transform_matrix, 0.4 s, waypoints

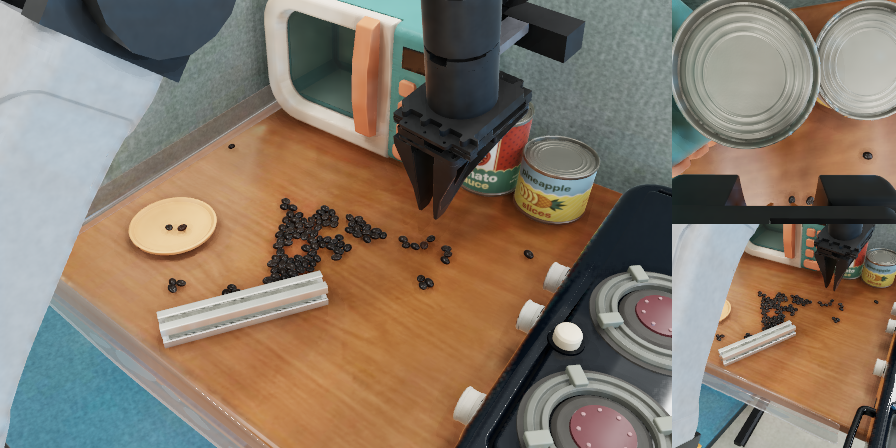R 448 -14 37, 21 -2 -98, -12 -99 -1, 15. Camera 51 -240 393, 58 49 -65, 64 -77 -1
matrix: 0.970 -0.121 0.210 0.448 -0.120 -0.993 -0.016 -0.014 0.211 -0.010 -0.978 0.037; gripper: 0.015

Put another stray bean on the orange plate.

matrix: 0.983 -0.139 0.124 0.439 -0.138 -0.990 -0.014 -0.022 0.125 -0.003 -0.992 0.001; gripper: 0.014
